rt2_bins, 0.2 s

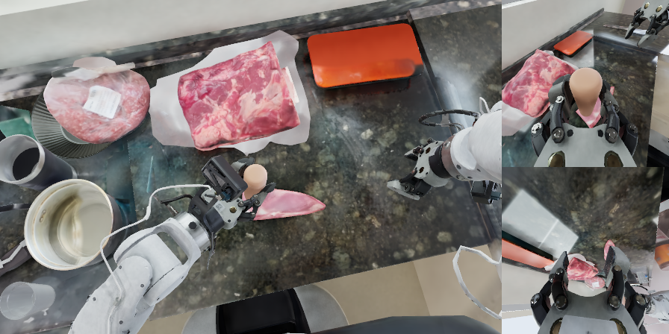R 331 -331 138, 11 18 -98, -82 58 1, 69. L 375 -49 175, 50 -83 -25, -86 -51 0, 45. Camera 212 1 845, 26 -6 -96, -21 -98 0

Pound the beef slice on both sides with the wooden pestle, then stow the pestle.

0 128 128 128 128 128 128 110 128 128 127 128 128 128 255
